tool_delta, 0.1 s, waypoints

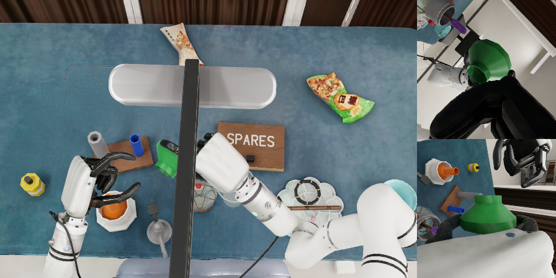R -63 883 363, -81 49 32, -43 -87 22, 85, tips -2 81 136, -11 156 146, -18 70 92, -34 75 80, -51 77 69. L -142 862 323, 97 5 23, -11 -75 65, 50, tips 0 91 126, 16 135 147, 20 69 88, 37 74 78, 53 77 69. Camera 1209, 0 91 42, 100 0 0

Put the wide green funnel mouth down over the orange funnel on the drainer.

R507504504494512525485t500499501i500500500 L500500500500499500507t500501499i500499500
